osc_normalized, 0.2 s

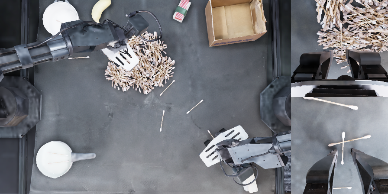R -108 -212 13, 1 -1 -100, -59 81 -1, 22. L 157 107 64, -1 2 -100, -71 -70 0, 23. Camera -9 7 858, 5 1 -100, 0 -100 -1

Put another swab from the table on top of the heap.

[-0.005, 0.002, -0.004, 0.011, 0.000, -0.001, 1.00, 0.142, 0.192, 0.091, -0.017, 0.000, -0.359, 0.28]
